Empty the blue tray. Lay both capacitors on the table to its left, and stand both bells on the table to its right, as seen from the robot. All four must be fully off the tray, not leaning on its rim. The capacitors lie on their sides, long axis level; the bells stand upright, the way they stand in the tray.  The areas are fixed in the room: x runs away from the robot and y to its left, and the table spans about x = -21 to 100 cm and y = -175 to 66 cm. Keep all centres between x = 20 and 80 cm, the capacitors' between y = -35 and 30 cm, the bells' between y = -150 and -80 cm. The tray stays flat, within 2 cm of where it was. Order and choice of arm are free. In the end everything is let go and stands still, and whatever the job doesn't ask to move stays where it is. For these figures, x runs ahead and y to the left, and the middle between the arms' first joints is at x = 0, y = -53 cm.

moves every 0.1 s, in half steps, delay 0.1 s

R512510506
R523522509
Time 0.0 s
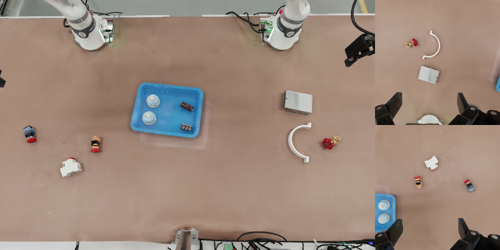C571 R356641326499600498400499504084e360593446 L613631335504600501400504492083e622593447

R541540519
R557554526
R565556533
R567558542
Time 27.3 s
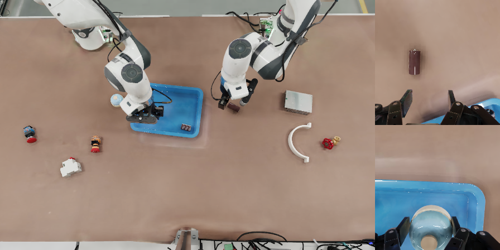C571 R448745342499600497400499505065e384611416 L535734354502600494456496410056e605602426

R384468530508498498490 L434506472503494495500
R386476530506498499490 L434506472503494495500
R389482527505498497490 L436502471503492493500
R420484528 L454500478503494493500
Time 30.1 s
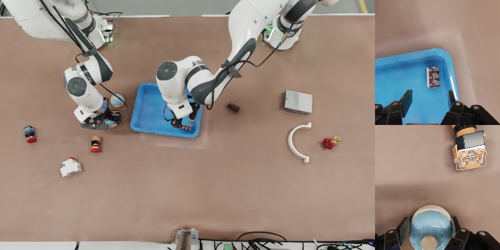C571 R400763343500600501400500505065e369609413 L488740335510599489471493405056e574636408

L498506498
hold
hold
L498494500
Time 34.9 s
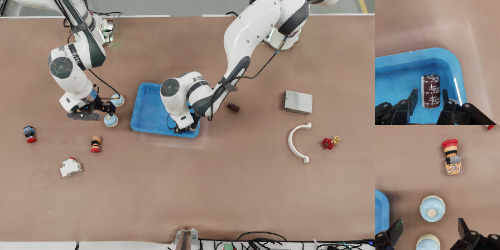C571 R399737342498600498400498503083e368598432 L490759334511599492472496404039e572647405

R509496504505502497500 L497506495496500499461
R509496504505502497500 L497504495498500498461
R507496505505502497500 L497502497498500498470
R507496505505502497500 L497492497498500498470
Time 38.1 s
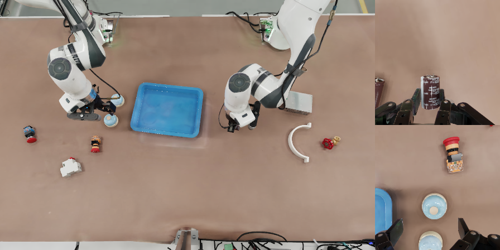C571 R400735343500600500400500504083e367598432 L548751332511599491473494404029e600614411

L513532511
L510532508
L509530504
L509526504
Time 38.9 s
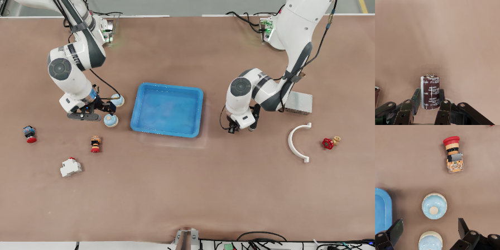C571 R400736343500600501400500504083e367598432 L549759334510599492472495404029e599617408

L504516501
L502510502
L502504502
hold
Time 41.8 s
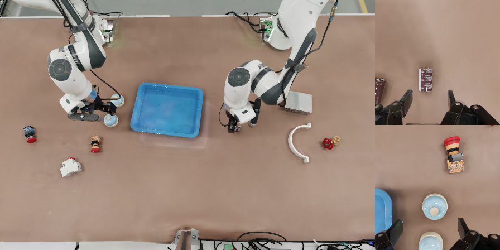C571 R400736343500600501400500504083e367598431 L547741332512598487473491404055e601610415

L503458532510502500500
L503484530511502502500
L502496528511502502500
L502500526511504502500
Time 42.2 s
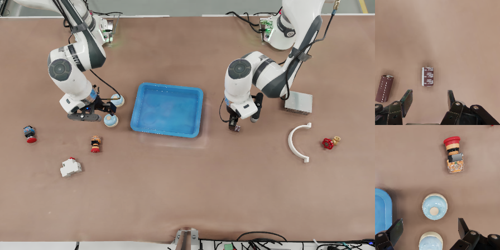C571 R400736343500600501400500504083e367598431 L547737333513598487473491404055e602607419

L501498524509504502500
L499496523509504502500
L499496523509502502500
L499494521509502502500
L499494521509502502500
L499494521509502502500
L499494521509502502500
L499494521509502502500
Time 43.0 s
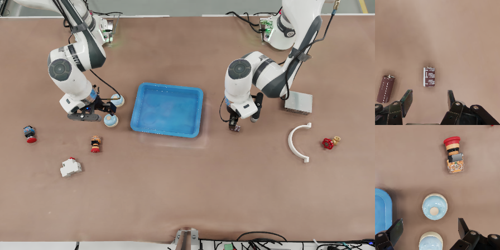C571 R400736343500600501400500504083e367598431 L547737333513598488473492404055e602607419

L500494518507502503500
L501494514
L504494507
L505496505
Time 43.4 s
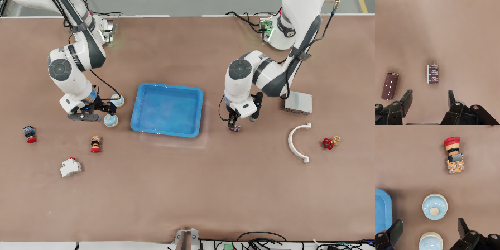C571 R400736343500600501400500504083e367598431 L546737335512599490472494404055e602607419

L505496505
L505498505
L505498505
L505498505
L505496505
L505496503
L505496503
L503496503
L503498503
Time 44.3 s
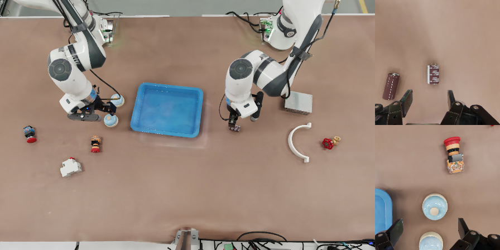C571 R400736343500600501400500504083e367598431 L547737336512599490472494404055e602607419

hold
hold
hold
hold
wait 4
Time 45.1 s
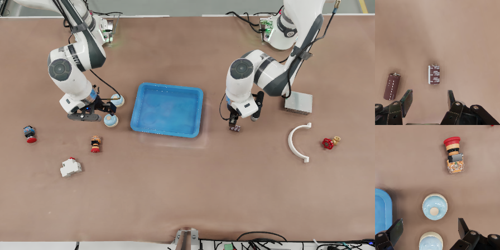C571 R400736343500600501400500504083e367598431 L547736336512599490472494404055e603607419

hold
hold
hold
hold
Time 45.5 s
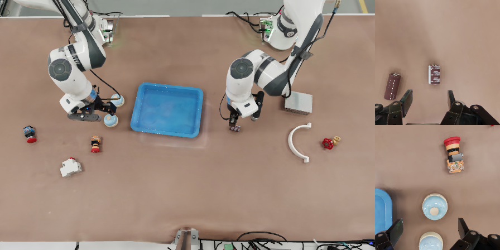C571 R400736343500600501400500504083e367598431 L547736336512599491472494404055e603606420

done
